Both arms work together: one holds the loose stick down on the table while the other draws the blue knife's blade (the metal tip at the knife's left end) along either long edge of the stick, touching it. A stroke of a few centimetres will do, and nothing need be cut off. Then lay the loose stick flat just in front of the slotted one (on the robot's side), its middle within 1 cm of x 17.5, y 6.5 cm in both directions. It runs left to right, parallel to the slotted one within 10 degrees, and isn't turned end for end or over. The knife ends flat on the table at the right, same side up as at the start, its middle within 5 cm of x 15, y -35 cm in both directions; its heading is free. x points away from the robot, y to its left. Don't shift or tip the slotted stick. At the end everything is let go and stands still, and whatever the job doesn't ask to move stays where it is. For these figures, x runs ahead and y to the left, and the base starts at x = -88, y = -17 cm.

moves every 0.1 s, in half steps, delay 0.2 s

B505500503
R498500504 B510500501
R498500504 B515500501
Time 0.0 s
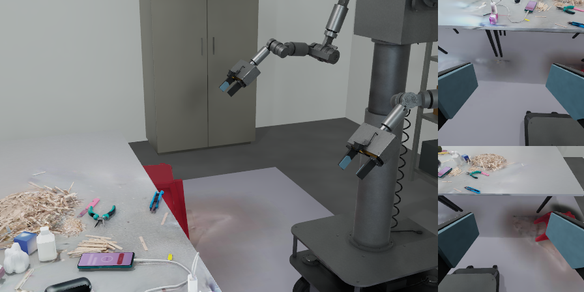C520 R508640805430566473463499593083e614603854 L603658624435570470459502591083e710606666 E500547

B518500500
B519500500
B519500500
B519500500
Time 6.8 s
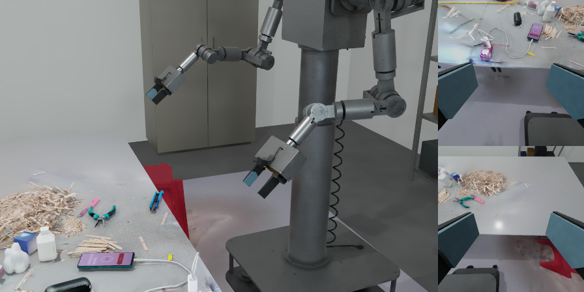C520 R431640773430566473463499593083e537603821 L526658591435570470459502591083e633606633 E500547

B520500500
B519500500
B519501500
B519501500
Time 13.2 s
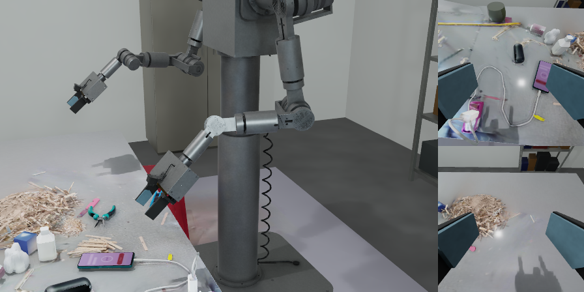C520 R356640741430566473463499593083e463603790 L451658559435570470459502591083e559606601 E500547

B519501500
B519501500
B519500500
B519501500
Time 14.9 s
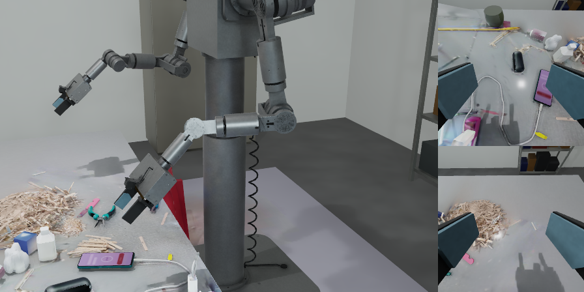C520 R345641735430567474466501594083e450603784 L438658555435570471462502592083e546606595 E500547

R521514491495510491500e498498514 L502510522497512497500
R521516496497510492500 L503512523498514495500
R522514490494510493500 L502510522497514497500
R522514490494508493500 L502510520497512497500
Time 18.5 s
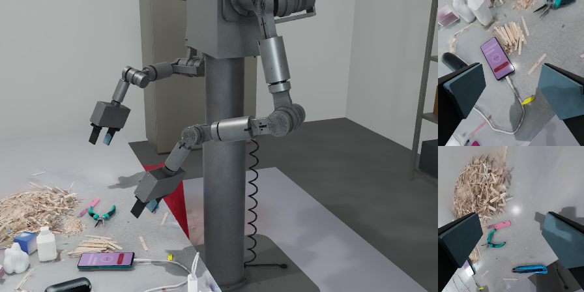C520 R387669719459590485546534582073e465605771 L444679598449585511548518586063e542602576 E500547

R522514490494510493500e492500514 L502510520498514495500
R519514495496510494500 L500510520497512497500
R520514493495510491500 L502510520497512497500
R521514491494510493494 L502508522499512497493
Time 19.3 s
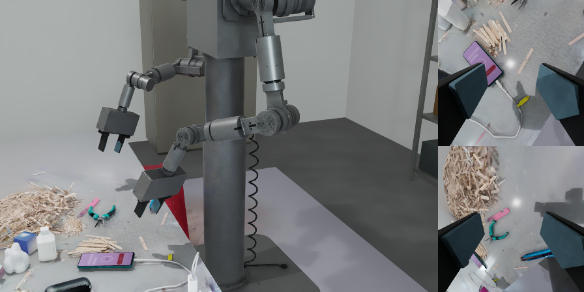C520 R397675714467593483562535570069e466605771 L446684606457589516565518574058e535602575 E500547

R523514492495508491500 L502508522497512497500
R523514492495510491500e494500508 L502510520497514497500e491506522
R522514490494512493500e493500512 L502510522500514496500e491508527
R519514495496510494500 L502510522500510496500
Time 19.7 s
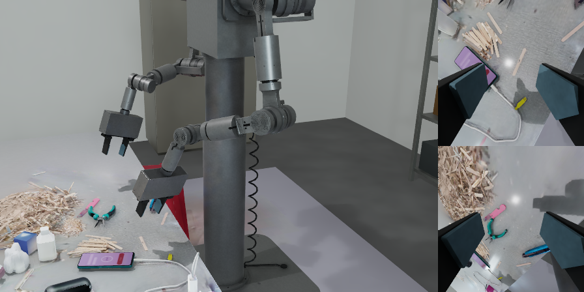C520 R401678713471594482569533564068e467605771 L446686611461590518573518566058e531602576 E500547

R520514493495508491500 L500508522497512497500
R521514491494510493500 L500508522497512497493
R523514492494512493500 L502510522497512497493
R524516490495510491500e494500508 L502510520497512497500e491506527
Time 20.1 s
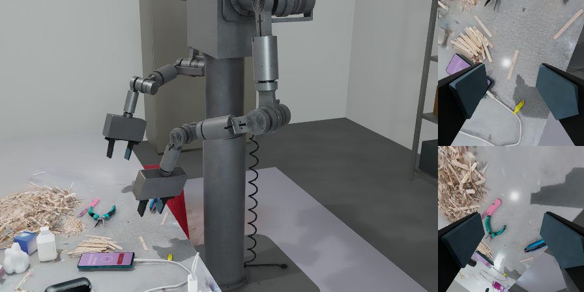C520 R406681711475595480576532557068e467605772 L447688616466592520579516559056e529603580 E500547

R522514490495510491500e491500511 L502510520497512497500e493508532
R519514495496508494500 L503510523500512496500
R520514493494510493494 L502510522498512495495
R523514492495510491494 L500510522497512497500
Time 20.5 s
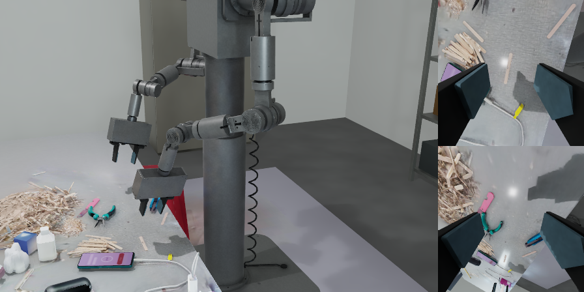C520 R411684709479595478582529549068e468605772 L448691620470593521585515551052e526603584 E500547

R524514490494510493500 L501510524499514497500e492504529
R522514490494510493500e495500511 L502510520497512497500e492506534
R523514492495510491500e490500513 L501508524497510497500
R519514495496510494500 L502510522497512497500
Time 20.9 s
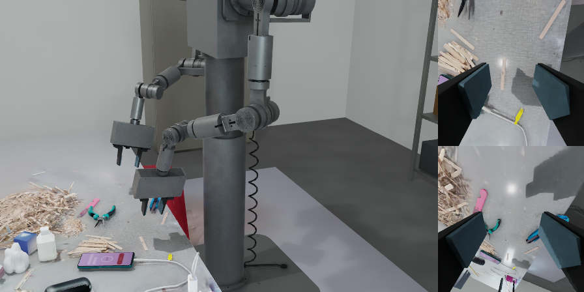C520 R417688706484595474588526539064e470605772 L448693626476594522590514540049e521603588 E500547

R520514493496510494500 L502508522499512497500
R522516494495510491500 L502508522497512497500
R524514490495510491500e497500507 L502510522497512497500e486500533
R523512492494510493500e496500509 L502510522499512497500e488500534
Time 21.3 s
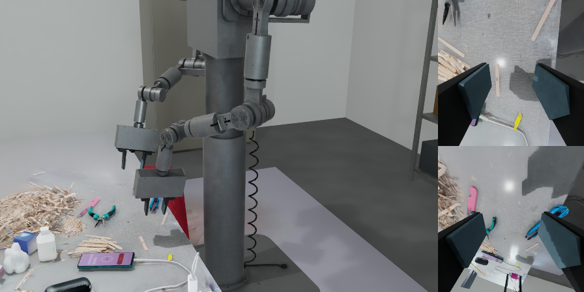C520 R420690705486595473592523533064e470605772 L449695630480596522594512533049e519603592 E500547

R520514493494510493500 L503510523500512496493
R520516493495510491500 L502510520498514495493
R520514493495510491500 L500508522497512497500
R524514490494510493500 L500508522497512497500
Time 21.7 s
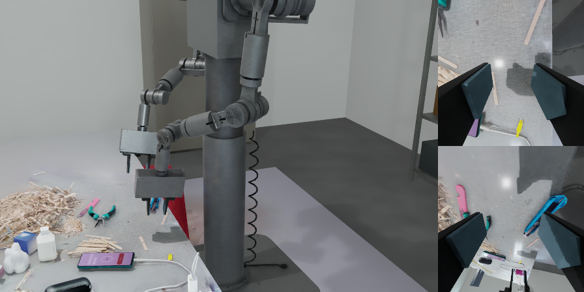C520 R425693704489595470595519524064e470605773 L450698634486596522597509523045e515602597 E500547

R524514490496510494500e498500506 L502510520497512497500
R523514492495510491495e492500508 L502510520497512497500e482494532
R518512494494508493495 L502508520497512497500e482492534
R518512494496510494500 L500506522499510497500
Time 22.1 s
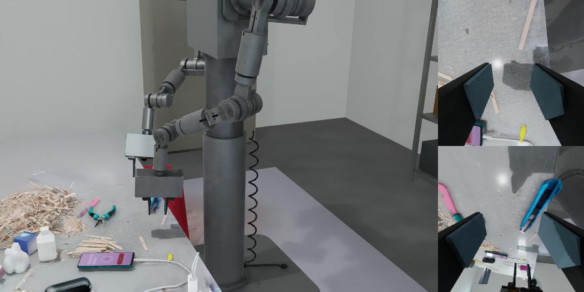C520 R431696701493594466598513515062e472605773 L450700639490597521599507513044e510601601 E500547

R518512492496508494500 L501508518499510497500
R516510494496506494500 L500506515497508497500
R513508495498508495500e492500508 L500506515499508497500
R510506496497506497500e489500511 L500504511501506498500
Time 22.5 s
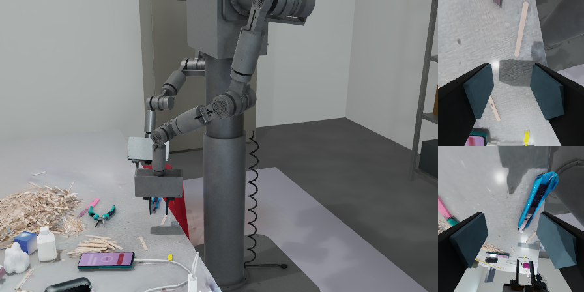C520 R433699700494593463599510509060e472605773 L451702642495598520600504506044e506599606 E500547

R507506499498502499500 L501504509499504497493
R510506498499504497500 L500504511498506499493
R510506496497504497500 L500502511498506499500
R508506497497504497500 L501504507499504497500
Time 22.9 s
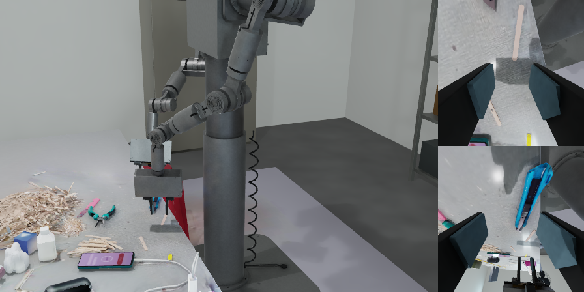C520 R436700699495592462600507505060e472605773 L451703645497598520600503501039e502597609 E500547

R508506497499504497500 L500502506499504497500
R508504497499504497500e491500507 L500502506498504499500
R508504497e487500510 L499502508500504500500
R504504502498502499500 L500502506
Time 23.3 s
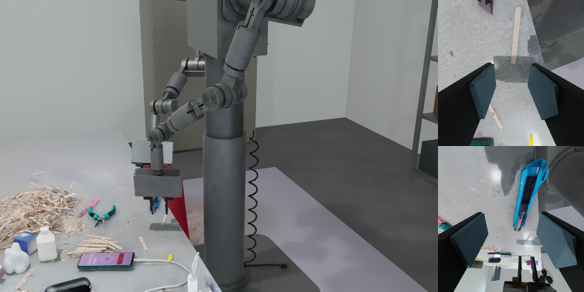C520 R438701698496592460600504501060e472605773 L452704646499598519600501497038e499595612 E500547

R503502499 L500502504498504499500
R504504500499502497500 L502502505
R505504498 L500500506
R503502497501502498500 L500502504500502500500
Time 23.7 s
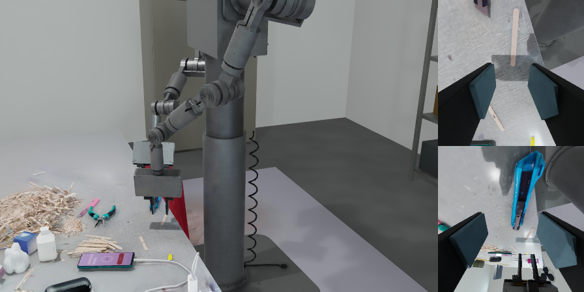C520 R439702697497591459600503499060e471605774 L452705648500598518600501495038e497593614 E500547

R503502499 L498502504
R505502498498502499500e490500509 L498500504501502498500
R505502498e489500511 L500502504501504498500
R502504501498502499500 L498502504
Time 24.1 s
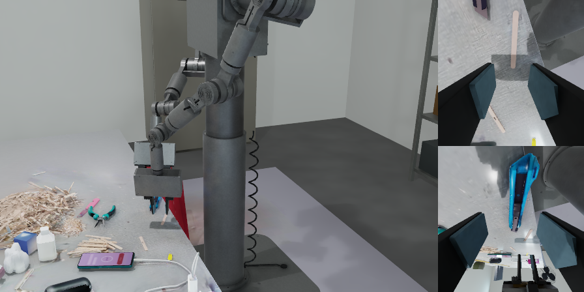C520 R441703697498591459600502498060e471605774 L452705649501598518600500493038e495592616 E500547

R503504499 L499502502498504499500
R504502500 L498502504
R505504498499502497500 L498504504e495500502
R503504499 L499502502498502499500
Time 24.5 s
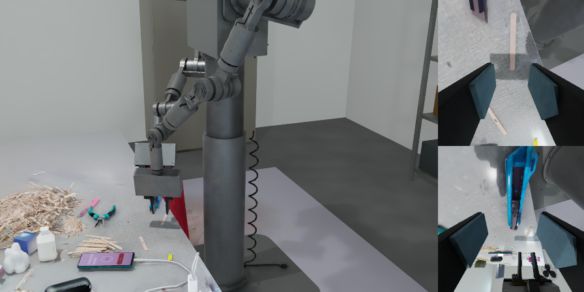C520 R441703696497591458600501496060e470605775 L452705650502598518600500490038e492590617 E500547

hold
hold
hold
hold
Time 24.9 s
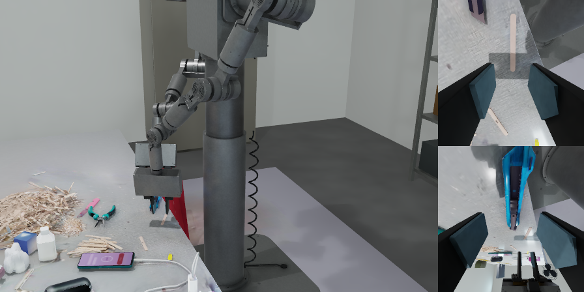C520 R441703696498590457600500496060e471606775 L452706650502598517599500489038e492591617 E500547

R502510496500502500494 L502512505500500500486
R502520494500504500494 L502522510500500500486
R504518495 L503518508500500500494
R502520494500502500495 L502516505500500500487
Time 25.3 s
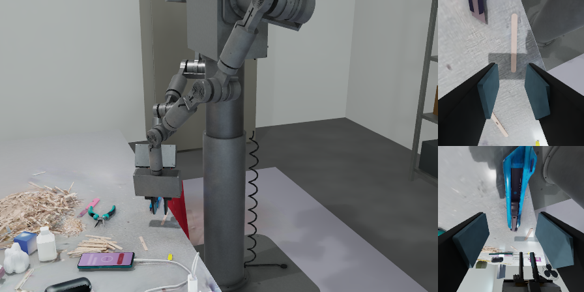C520 R441706697497591458600500494055e471608775 L452707651502598517599500490027e492592617 E500547

R501524492500502500495 L502518505500500500487
R502524490 L501518507500500500494
R500522489 L502518505500500500493e504520502
R500524489e485518494 L502518505500500500494
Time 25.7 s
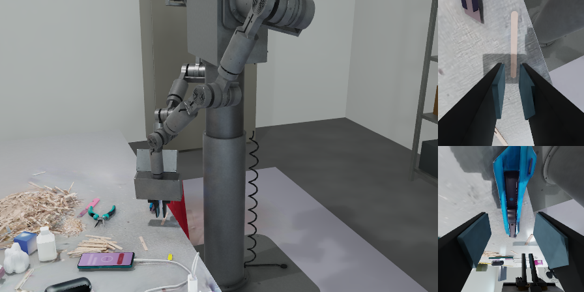C520 R442710696497591458600500493051e471611773 L452710652502598517599500490016e492596617 E500547

R500524489e483518495 L503518503500500500495
R498522490 L499518502
R498512495500500500460 L498510499e510524498
R499504497500502500460 L499506502e512520498
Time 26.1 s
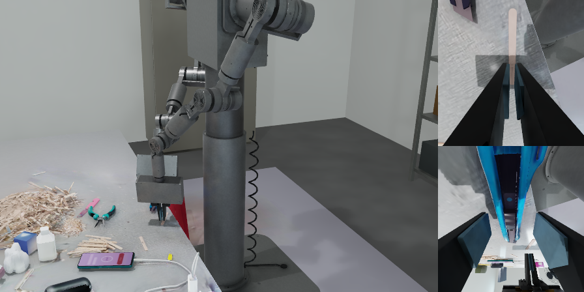C520 R442714693497591458600500493051e469614771 L453714653502598517599500490004e492599618 E500547

R500500500500500500465 Le513514499
R501502498500500500473
R500502500500500500473
R500500500500500500473 Le507510499
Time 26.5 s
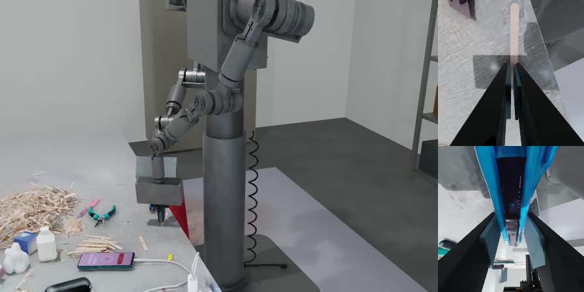C520 R442715693497591458600500492028e469615771 L452715653502598517599500490003e493600618 E500547

R500488500503502499490 Le512514498
R501478498 Le512514498
R500476496504504500490 Le512514498
R503476497508506497490 Le512514498
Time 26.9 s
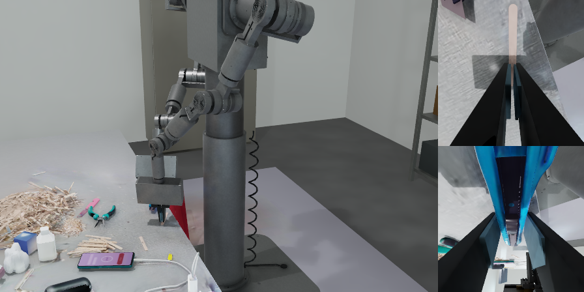C520 R442712691497591459600500492028e469615771 L453715653502598517599500490003e493600618 E500547

R505476493506506496490
R503482493
R507488488508506497490e488498488
R512488486513512495490e484494470
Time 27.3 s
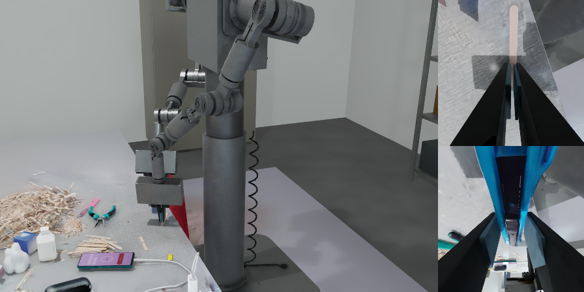C520 R442708692497593463599498488028e470615770 L452715653502598517600500490003e493601618 E500547

R510486480513512495490
R515488480513512495490
R513488479510510496490
R512490481510508496490e482490466
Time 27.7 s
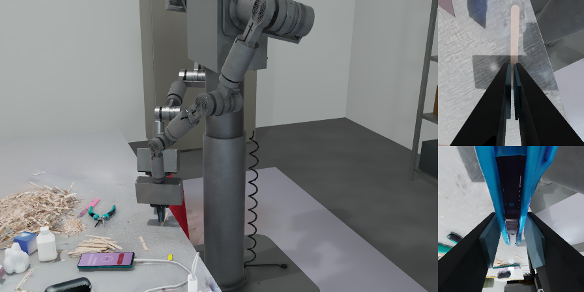C520 R445705689498596473598496479028e469614765 L452715653502598517600500490003e493602618 E500547

R509492484510508496490e476490470
R505494487510506498490
R508494486508508497490
R508494486508508497490
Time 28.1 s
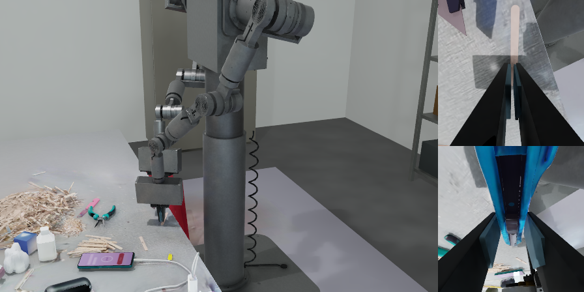C520 R448703686500598481596495472028e467612757 L452715653502598517600500490003e494602618 E500547

R507496488508506497490e478488476
R506496490505504498490e473490482
R501496492504504500490
R502502494505504498490
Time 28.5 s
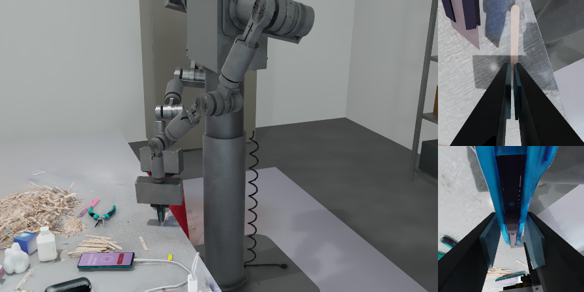C520 R450702683502599486594493466028e465610751 L452715653502598517600500490003e494602618 E500547

R503504493
R502506494503502499490e481492488
R503506497e477492488
R498504495502502501490
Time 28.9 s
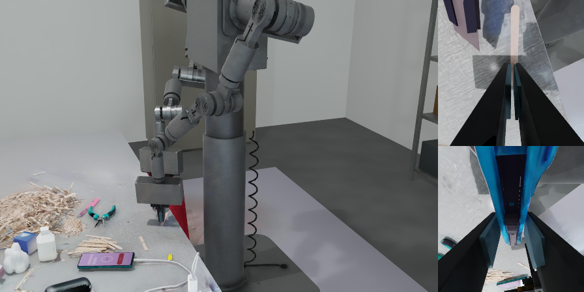C520 R451702682503599490593493464028e463609748 L452715653502598517600500490003e494602618 E500547

R499504497
R502504496502500501490
R502504496503502499490e486490488
R502504496e480490490
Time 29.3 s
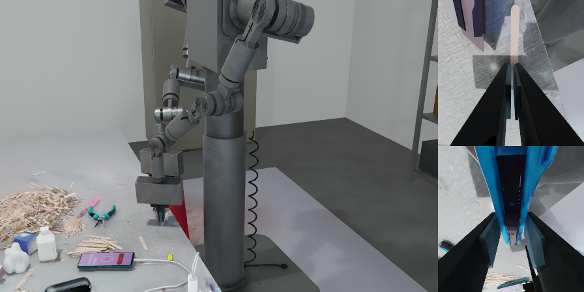C520 R451704682503600492593494463028e460607745 L452715653502598517600500490003e494602618 E500547

R498502495
R501504498504500502490
R502504496
R502504496501502498490e488490488
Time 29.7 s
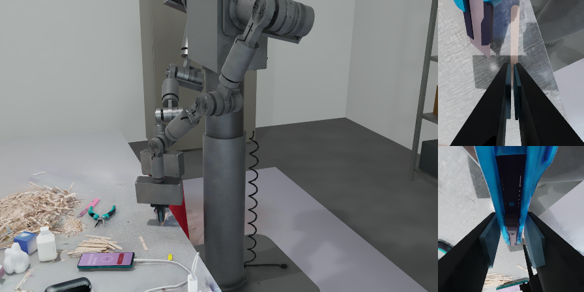C520 R452704681504600493592494462028e459606743 L452715653502598517600500490003e494602618 E500547

R502504496e485490489
R496504498502502501490
hold
hold
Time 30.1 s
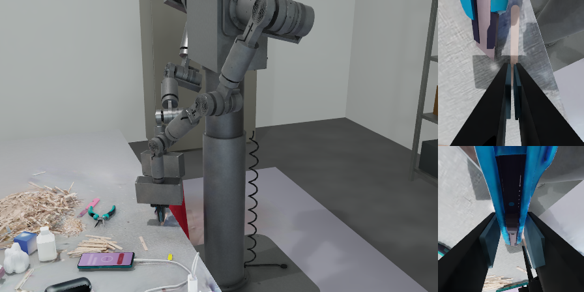C520 R452705681504600495591494460028e457604741 L452715653502598517600500490003e494602618 E500547

Re494494493
Re494494493
hold
hold
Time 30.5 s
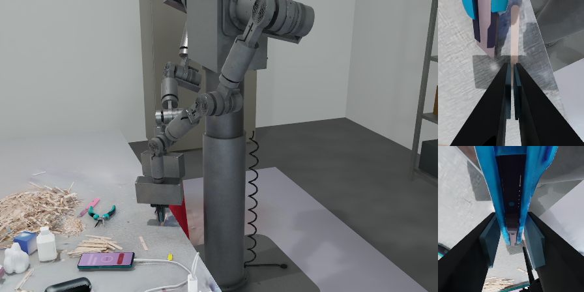C520 R453705680505600494591493460028e457604740 L452715653502598517600500490003e494602618 E500547

hold
hold
L500502500
L501504498
L503506497
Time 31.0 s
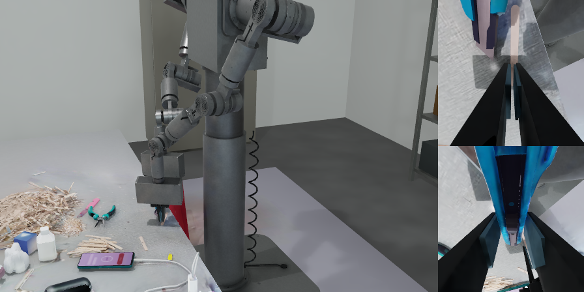C520 R453705680505600494591493460028e457604740 L452715653502598517600500490003e494602618 E500547

L503506497
L503504499
L501506498
L500508500
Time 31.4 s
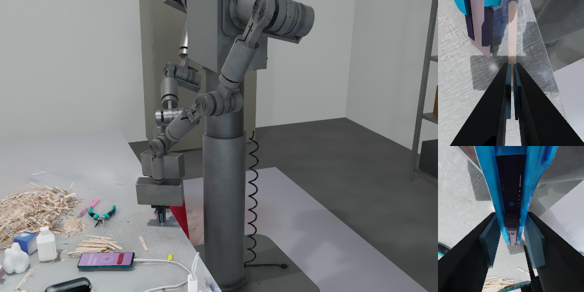C520 R453705680505600494591493460028e457604740 L453715653502598517600500490003e493602618 E500547

L500506500
L499504497
Re502502496 L501506498
L500504500
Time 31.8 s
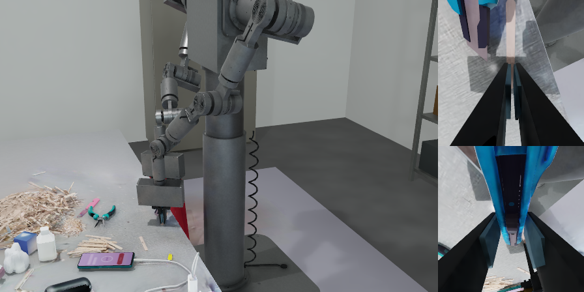C520 R453705680505600494591493460028e457604740 L453716653502598517599500490003e492601618 E500547

L500504500
L500506500
L498506499
L500500500
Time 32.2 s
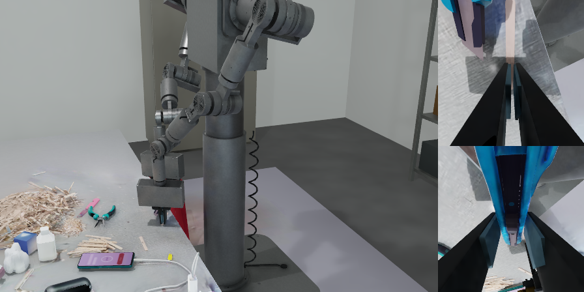C520 R452705680504600494591493460028e457604740 L453717653502598517599500490002e492601618 E500547

L500500500
L499504497
L500500500
hold
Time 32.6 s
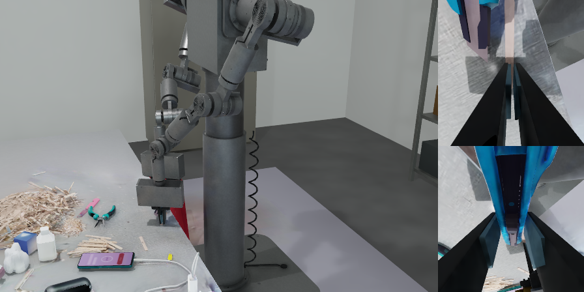C520 R452705679505600494591493460028e456605741 L453717653502598518599500490002e492602618 E500547

L501504498
L500504500
hold
hold
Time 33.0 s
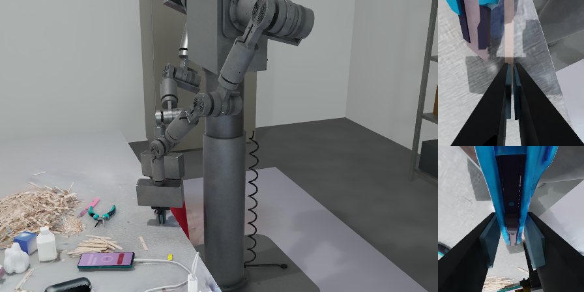C520 R452705679504600494591493460028e456605741 L453717653502598517599500490002e492602618 E500547

hold
hold
L500504500
L500504500
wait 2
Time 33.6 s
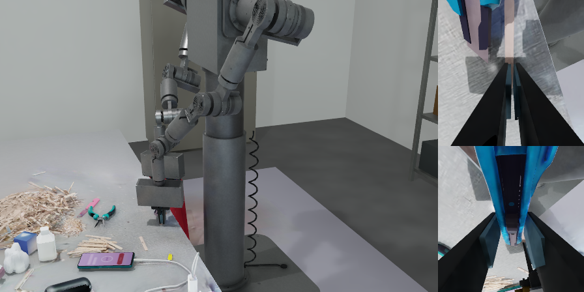C520 R452705679504600494591493460028e456605741 L452717653501598518600500490002e492602618 E500547

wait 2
R503504499
R503504497
R505504498
R505504498
R506504496e490494492
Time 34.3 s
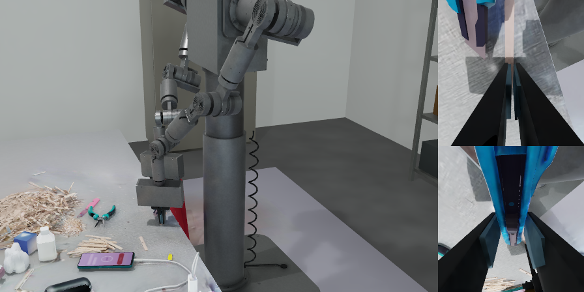C520 R452705680504600494591494460028e456605740 L452717653501598518600500490002e492602618 E500547

R503504497e486494492
R498504499
R503504499
R505504498
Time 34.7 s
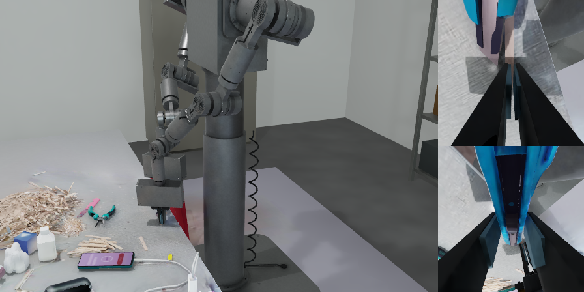C520 R454706679505600494591493460028e456604739 L452717653501598518600500490002e492602618 E500547

R505504498
R505504498e492494492
R503502499e488494493
R499502497
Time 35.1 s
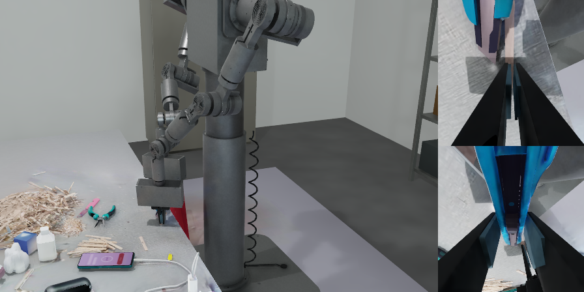C520 R455707679505600494591493460028e456604738 L452717653501598518600500490002e492602618 E500547

R503504497
R505504498
R505504498
R506504496e495492487
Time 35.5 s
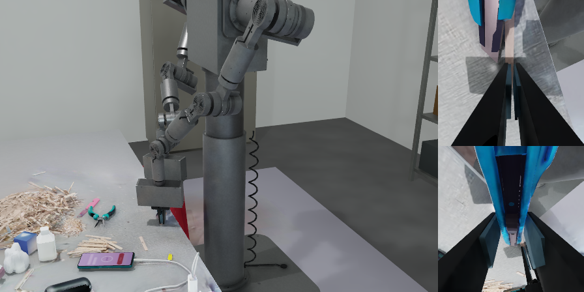C520 R454707679504600494591494459028e455603738 L452717653501598518600500490002e492602618 E500547

R503504497e491492490
R496504498
R499506497
R501504498
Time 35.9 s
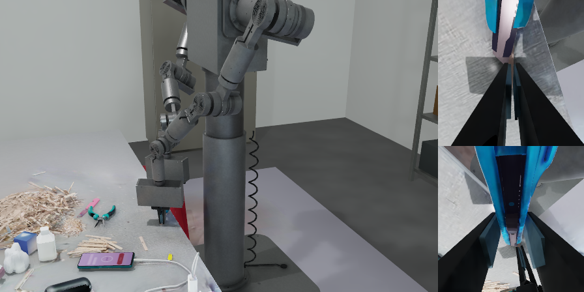C520 R456708678505600494591493460028e455602736 L452717653501598518600500490002e492602618 E500547

R500500500
hold
hold
hold
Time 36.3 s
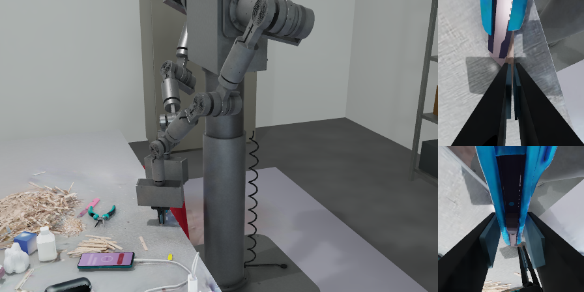C520 R456708677504600494591494459028e456602735 L452717653501598518600500490002e492602618 E500547

hold
R500502500
R500504500
R501504507
R502504512
R502504516503500499490
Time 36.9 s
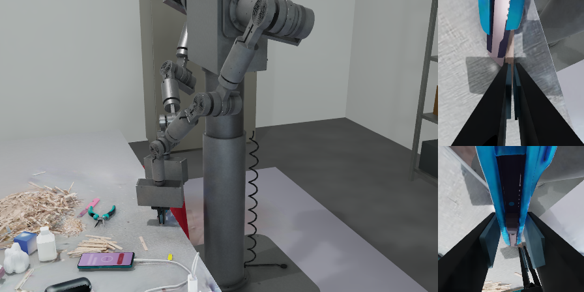C520 R456708677504600493592493460028e455602736 L452717653501598518600500490002e492602618 E500547

R503504519e479502509
R501504518503500499490e476502512
R496504520
R500504511
